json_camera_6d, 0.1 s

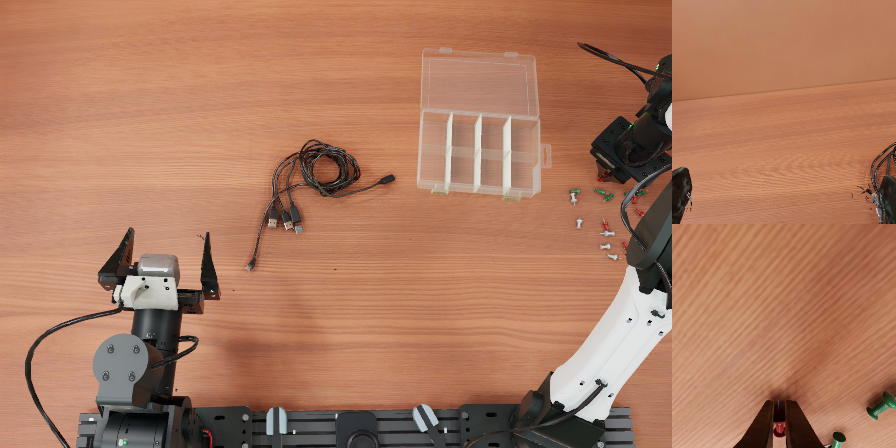R 443 -83 930, 0 31 95, 68 70 -22, 7. L -216 21 737, 2 -93 38, 99 6 11, 93. Camera 881, -1 -30 -96
{"right": {"position": [0.443, -0.083, 0.930], "rotation": [0.733, -0.647, 0.209, 0.680, 0.699, -0.223], "gripper": 0.007}, "left": {"position": [-0.216, 0.021, 0.737], "rotation": [0.123, -0.374, -0.919, 0.992, 0.064, 0.106], "gripper": 0.093}}

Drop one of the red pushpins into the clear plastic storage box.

{"right": {"position": [0.450, -0.103, 0.899], "rotation": [0.734, -0.640, 0.229, 0.680, 0.691, -0.247], "gripper": 0.000}, "left": {"position": [-0.216, 0.021, 0.737], "rotation": [0.123, -0.373, -0.920, 0.992, 0.064, 0.106], "gripper": 0.093}}
